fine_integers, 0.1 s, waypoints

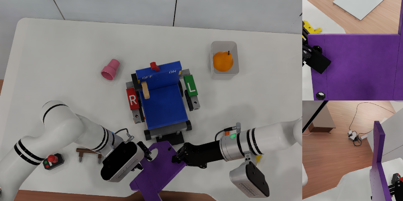R 236 -48 170, -13 75 -65, 39 64 66, 8. L 238 43 100, -15 -48 -86, -68 69 -26, 32. Camera 160 18 920, 30 1 -95, 2 -100 0
23618,-4778,17026,-4446,-25776,-11399,795,23832,4326,10024,9671,-25798,5832,3203

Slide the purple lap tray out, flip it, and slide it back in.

23014,-4792,16819,-6193,-25106,-11493,0,24820,7241,13800,9681,-25833,5869,3222
